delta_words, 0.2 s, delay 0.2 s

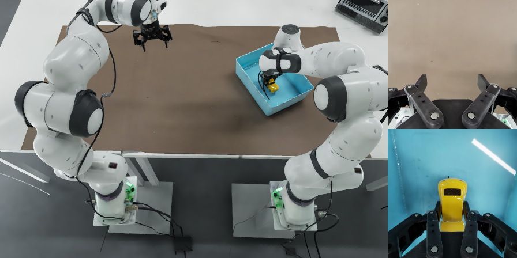R 363 1113 799, 0 100 -1, 88 0 47, 42. L -170 870 798, 6 100 0, 99 -6 13, 88. Camera 1152, -1 90 44, 100 1 0

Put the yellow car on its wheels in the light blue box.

R right 3 down 15 away 6 cw 1 open 26 L right 68 down 29 near 28 tipaway 1 ccw 8 tipright 1 close 23
